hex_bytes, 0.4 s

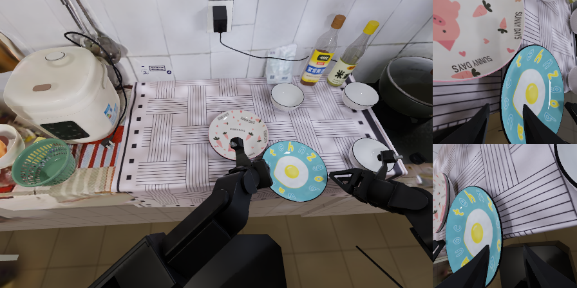R 339 524 184, -43 69 58, 78 61 -15, 40. L 126 520 208, 53 68 51, 78 -62 0, 39. Base. Camera 572, -1 87 49, 100 1 0

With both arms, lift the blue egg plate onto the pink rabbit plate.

7F98058A97FA7FA8029AF7B876889D8437E28049C1800800800
